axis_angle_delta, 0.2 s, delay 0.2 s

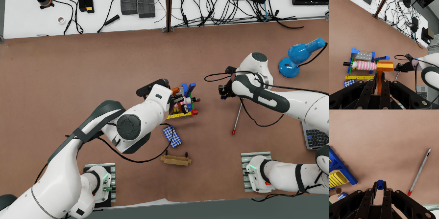R 439 -302 141, -30 16 -94, -29 -95 -7, 20. L 388 18 454, 38 -41 -83, 17 -85 50, 14. Camera 237 72 1203, 14 -1 -99, -7 -100 0

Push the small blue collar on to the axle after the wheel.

right position: -3.1 7.1 12.0; rotation: 1.00 0.09 -0.01 17.0; gripper: 0.0
left position: 0.0 0.0 0.0; gripper: 0.0
